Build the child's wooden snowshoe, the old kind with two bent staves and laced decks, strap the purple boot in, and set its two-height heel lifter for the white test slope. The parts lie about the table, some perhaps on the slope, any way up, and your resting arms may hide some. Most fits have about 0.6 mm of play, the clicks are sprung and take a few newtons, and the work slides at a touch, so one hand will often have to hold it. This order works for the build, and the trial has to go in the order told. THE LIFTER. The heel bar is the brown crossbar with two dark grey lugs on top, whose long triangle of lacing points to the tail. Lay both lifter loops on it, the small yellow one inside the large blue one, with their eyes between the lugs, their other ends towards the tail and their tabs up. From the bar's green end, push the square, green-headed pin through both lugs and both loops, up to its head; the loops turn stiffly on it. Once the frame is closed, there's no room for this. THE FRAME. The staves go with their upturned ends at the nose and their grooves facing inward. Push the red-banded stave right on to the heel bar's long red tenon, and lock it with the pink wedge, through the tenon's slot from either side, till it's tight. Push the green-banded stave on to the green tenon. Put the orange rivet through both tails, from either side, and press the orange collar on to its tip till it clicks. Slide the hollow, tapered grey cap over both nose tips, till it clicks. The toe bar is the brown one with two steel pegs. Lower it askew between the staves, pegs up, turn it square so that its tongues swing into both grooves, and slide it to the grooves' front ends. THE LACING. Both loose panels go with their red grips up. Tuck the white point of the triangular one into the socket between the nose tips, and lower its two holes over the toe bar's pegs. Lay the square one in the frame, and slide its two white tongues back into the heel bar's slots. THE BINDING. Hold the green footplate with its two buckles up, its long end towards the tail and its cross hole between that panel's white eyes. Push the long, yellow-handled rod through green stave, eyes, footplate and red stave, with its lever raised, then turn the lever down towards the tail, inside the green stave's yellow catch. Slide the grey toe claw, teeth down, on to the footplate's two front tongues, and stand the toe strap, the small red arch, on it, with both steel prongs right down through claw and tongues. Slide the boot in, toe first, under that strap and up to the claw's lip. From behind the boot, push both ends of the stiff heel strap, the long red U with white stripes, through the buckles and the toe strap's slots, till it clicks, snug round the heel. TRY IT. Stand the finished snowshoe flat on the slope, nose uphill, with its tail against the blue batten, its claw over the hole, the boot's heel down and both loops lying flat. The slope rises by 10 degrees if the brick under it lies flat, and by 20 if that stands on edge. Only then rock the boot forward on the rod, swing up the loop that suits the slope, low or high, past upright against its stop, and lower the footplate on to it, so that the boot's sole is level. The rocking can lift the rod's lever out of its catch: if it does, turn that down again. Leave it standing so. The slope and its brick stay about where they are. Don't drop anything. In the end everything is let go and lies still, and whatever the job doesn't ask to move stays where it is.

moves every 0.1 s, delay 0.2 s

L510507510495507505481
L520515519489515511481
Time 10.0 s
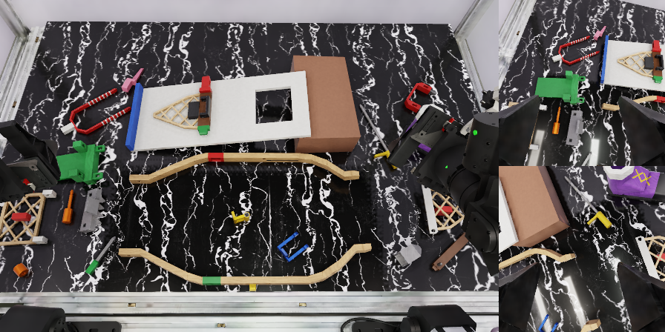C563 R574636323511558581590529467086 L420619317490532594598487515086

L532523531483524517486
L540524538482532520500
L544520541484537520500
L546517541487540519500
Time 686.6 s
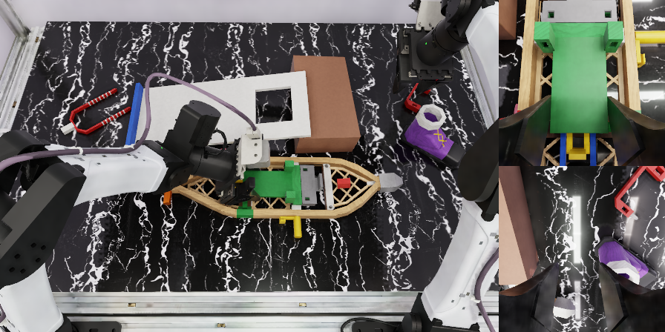C563 R587652374501593537600503491043 L510675326587550499499501400058

R538534534511540495500
R530547527510530495500
R522549518508520496500
R517547513506513496500
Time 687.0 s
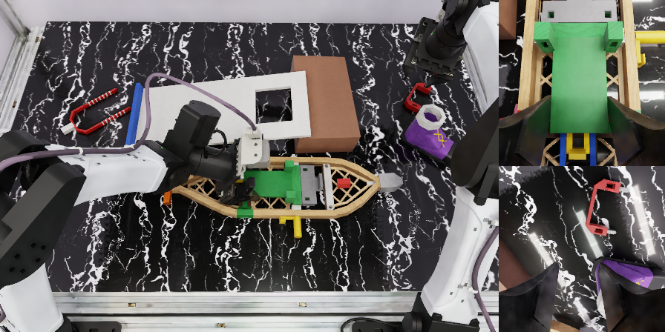C563 R596659383518590540589502455043 L510675326587550499499501400058

R515529514506509496500
R515517514506507496500
R514512511504507496500
R514512506502506496500
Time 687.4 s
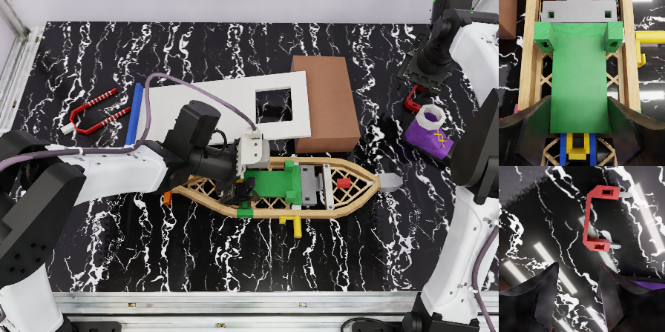C563 R597668384520589541587503450043 L510675326587550499499501400058

R513513504501506496500
R513512504501506496500
R511512502501505497500
R508509500500504498500
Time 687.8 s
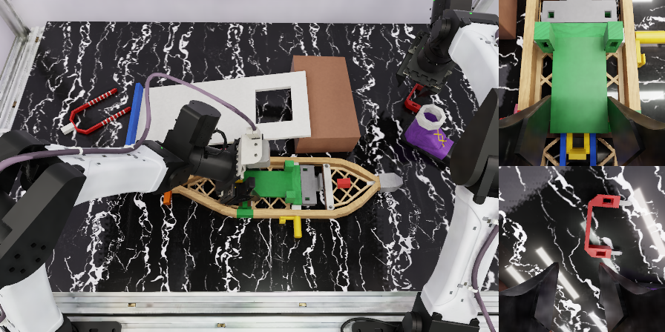C563 R598668386523588542586503448043 L510675326587550499499501400058

R505505499
hold
R499498501
R498498500
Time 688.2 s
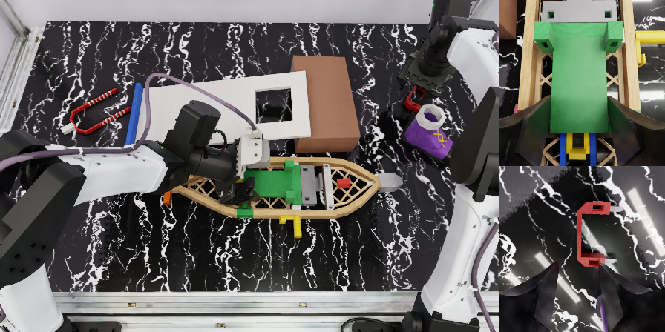C563 R600671386526587541583501445043 L510675326587550499499501400058

R498498500
R498498500
R498498500
R498498500
R499499500
R498499500
R499499500
R499499500
R499498500
R499498500
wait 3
R503505505501501500482
R505510510501502500482
R507513512502503500487
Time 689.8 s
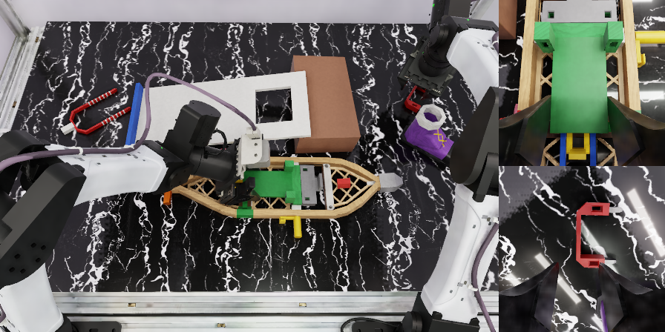C563 R600671386526587541583501445039 L510675326587550499499501400058

R508515514502503500500
R509513513502503500500
R510508514504503500500
R511504514505503499500
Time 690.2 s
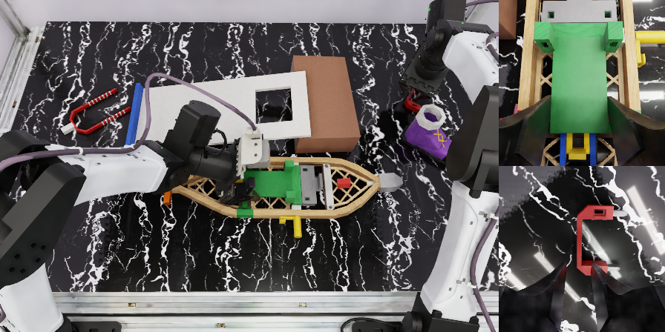C563 R601676387526588539583500445026 L510675326587550499499501400058

R510505511504503499500
R509507511503502500500
R508508511503502500500
R508506511503502500500
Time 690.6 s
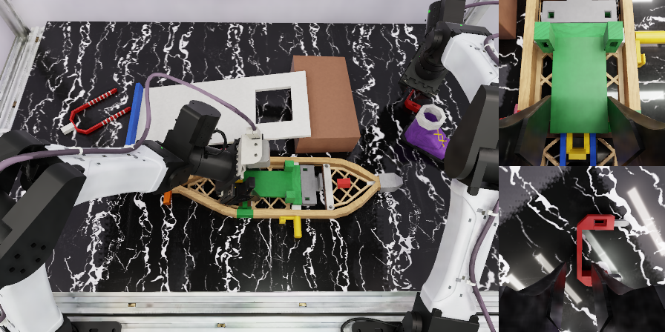C563 R602678388526588540583501444026 L510675326587550499499501400058

R508503510503502499500
R507499510504502499500
R507499509504502499500
R506499508503502499500
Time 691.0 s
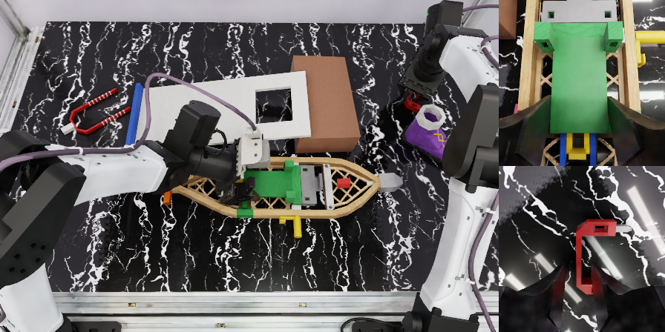C563 R602680389526588539583501444026 L510675326587550499499501400058

R506499507503502500500
R506499507503502500500
R506499506503502500500
R504499505
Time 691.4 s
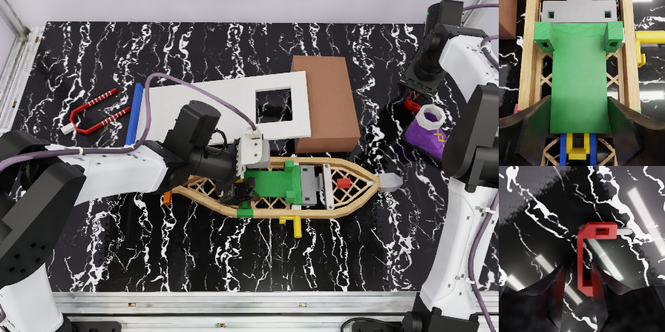C563 R603680390527588540582501443026 L510675326587550499499501400058

R502499503
hold
hold
hold
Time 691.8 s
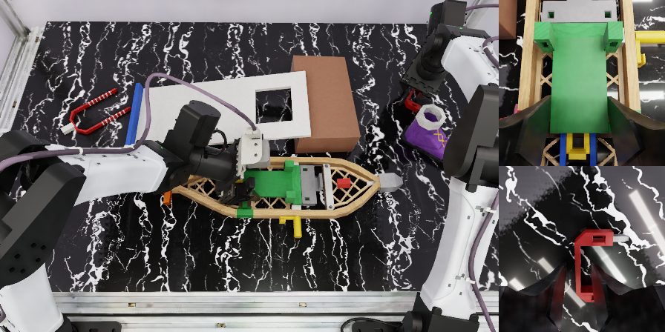C563 R604680391527587542581502442026 L510675326587550499499501400058

hold
hold
R499500500499499500474
R500500500499499499474
R500500500499499499485
